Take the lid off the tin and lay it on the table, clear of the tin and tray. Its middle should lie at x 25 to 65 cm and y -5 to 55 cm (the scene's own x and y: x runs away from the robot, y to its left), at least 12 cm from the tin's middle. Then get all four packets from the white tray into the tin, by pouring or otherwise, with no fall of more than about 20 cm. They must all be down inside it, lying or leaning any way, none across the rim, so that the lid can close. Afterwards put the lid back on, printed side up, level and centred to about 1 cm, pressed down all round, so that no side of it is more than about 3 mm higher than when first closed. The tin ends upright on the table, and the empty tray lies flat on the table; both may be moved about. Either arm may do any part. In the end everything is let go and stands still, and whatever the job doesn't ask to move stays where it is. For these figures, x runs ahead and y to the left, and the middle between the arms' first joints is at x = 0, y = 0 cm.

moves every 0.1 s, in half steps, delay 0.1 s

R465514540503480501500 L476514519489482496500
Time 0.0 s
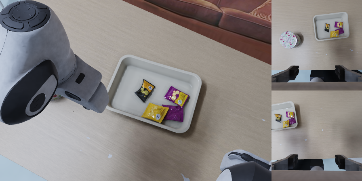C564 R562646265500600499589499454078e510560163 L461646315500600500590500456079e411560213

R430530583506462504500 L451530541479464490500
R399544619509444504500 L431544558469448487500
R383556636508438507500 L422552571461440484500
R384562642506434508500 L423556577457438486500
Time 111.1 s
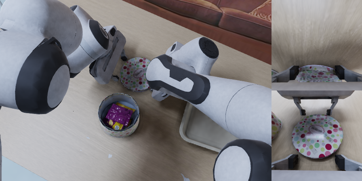C564 R518717366457589514531500595078e554607263 L487716375550585482532501595078e447588304

L499504503
L499504503
L498504501
hold
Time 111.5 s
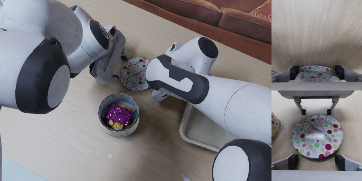C564 R518717366458590514531500595078e554607263 L487716376549585483532500595078e447588304

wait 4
L500500496
L500500496
L500500496
hold
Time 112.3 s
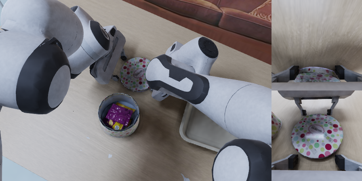C564 R518717366458590514531500595078e554607263 L487717376549586484531500595078e448588304

hold
hold
hold
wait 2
R496500500 L504498498
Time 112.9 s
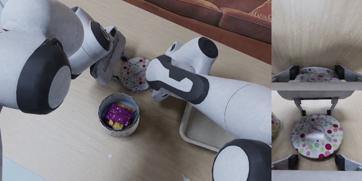C564 R518718366458590514531500595078e554607263 L487717376548586484531500595078e448588304

R491500500 L507498496
R487500502 L512498496
R481498503501498502500 L515498495499500498500
R479498504 L519496493
R476496506 L522496491498500496500
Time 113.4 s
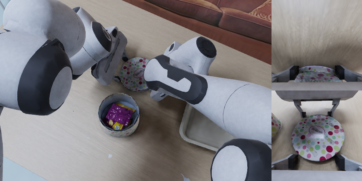C564 R516717366458590513531500595078e553607263 L488717375548586484532500595078e448588304

R472496507502500504500 L526494489
R465494507 L534492487495502496500
R463492507503500505495 L536490486495502496495
R459488507503500505495 L539488485495502494495
R459472507503500505495 L539472485495502494495
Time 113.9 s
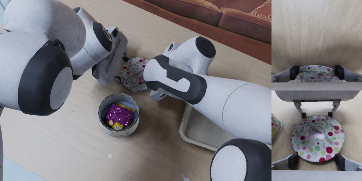C564 R516717366458590513531500595078e553607263 L488717375548586484532500595078e448588304

R459456507503500505509 L537456485495502496509
R461404507503498505500 L537404484495502496500
R459358503501498506500 L535358480494502496500
R451334474499498507500 L526332451492502497500
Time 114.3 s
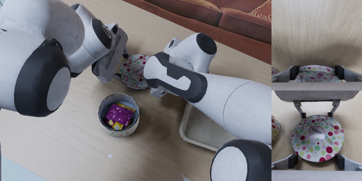C564 R517712368459590515531498595077e553604262 L489711377549586486531498595078e448585301

R442330444497496508500 L518326421490502498500
R429382390496494509500 L501372365490502498500
R416434348493494508500 L486420323488500499500
R407478316493492508500 L477460292488500499500
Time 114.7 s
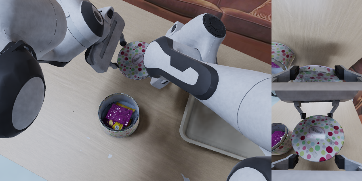C564 R514690363458590516529497596077e552589254 L486690372550586487530497595078e443572289

R406500306496492506500 L474476282491500500500
R410504306501492506500 L476478281495498498500
R414502308503490505500 L478472285
R432514362504492503500 L496474338497500495500
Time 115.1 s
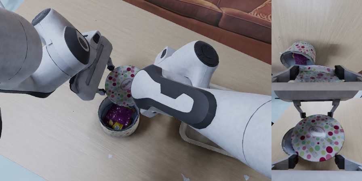C564 R505690338456589511527501596077e552578243 L477689346548586485527501596078e437562274

R449528414504494503500 L515480393499502494500
R461522459504496503500 L528484441499504494500
R468510485505496504500 L533488468500506496500
R470500498505496506500 L533492481500506496500
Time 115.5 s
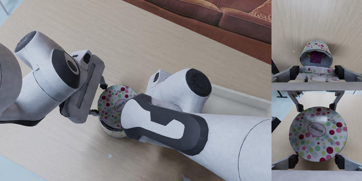C564 R502694324457590510525501597077e551573238 L474687332550586486525502597077e433557263

R469498500504496507500 L532494484500506496500
R469498500504496507500 L532496484500506496500
R469498500504496507500 L532496484498506496500
R469498500504496507500 L530496485498506496500
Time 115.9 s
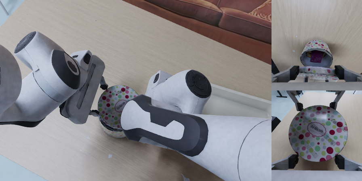C564 R502694324457590510525501597077e552573238 L474687331550586486525501597077e433557262

R469498500504496507500 L530496485498506496500
R470508498504496507500 L533506481498506496500
R471518497504496507500 L535516480498506496500
R472528494504496507500 L536526477498506496500
R472536494504496507500 L536536477498508496500
R459528498504496507500 L521532485499508498500
